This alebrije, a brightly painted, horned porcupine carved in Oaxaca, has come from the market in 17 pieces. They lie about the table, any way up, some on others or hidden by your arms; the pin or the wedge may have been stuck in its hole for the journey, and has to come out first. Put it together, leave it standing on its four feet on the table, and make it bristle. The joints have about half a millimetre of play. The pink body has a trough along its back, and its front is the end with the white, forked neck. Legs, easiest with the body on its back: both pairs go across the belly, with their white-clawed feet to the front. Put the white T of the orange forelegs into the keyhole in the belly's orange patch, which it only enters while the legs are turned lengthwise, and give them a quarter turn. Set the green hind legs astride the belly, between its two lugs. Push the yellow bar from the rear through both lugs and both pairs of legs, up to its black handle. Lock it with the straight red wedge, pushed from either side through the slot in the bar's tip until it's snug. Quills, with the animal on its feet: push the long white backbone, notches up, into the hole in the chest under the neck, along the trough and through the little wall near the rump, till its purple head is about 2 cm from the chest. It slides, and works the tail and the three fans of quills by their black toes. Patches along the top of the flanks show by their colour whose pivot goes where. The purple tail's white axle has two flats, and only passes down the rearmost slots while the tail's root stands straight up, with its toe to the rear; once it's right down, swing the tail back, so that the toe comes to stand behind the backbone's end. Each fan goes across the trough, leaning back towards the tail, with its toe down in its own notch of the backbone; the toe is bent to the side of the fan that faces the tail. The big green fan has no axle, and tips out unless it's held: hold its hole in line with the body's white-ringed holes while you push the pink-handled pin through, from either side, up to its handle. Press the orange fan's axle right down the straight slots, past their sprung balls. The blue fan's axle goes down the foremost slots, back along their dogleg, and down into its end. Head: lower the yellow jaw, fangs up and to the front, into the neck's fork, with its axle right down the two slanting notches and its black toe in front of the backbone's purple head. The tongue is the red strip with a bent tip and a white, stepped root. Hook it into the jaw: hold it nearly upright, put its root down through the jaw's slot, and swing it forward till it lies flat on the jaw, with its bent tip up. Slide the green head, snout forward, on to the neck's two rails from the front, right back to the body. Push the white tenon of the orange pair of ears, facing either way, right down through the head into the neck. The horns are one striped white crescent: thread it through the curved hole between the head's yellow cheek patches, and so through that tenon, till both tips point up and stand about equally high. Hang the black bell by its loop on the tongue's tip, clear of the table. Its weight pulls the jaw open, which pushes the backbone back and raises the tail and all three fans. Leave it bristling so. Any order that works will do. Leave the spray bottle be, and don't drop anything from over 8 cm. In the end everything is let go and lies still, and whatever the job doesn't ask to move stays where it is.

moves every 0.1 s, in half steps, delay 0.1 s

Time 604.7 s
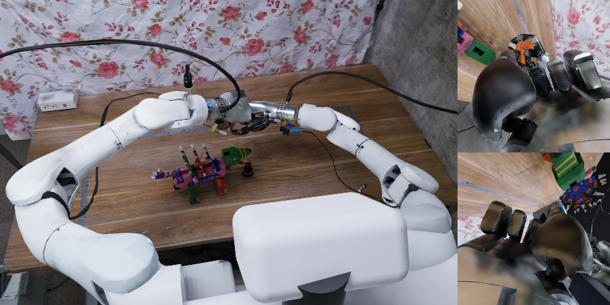C552 R500713440424549458554511416006e604680363 L501699436487587548582482555007e408648341

L500504498
L500504498
L500504498
L500504498
L500504498
L500504498
hold
R498500500500500502519
R498500500500500502519
R498498500500500500511
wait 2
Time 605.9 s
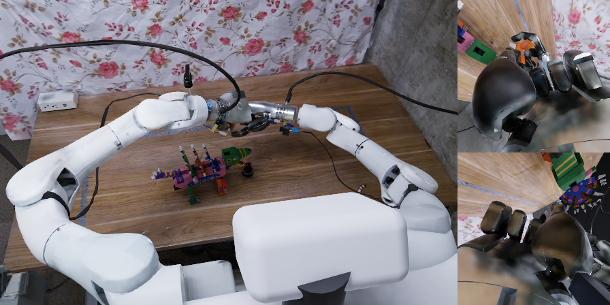C552 R499713440424549457554511416018e604680363 L501699436487587547582482555007e408648341

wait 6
R506498503
R511494508
R518488515503500496500
R521480519507498493500
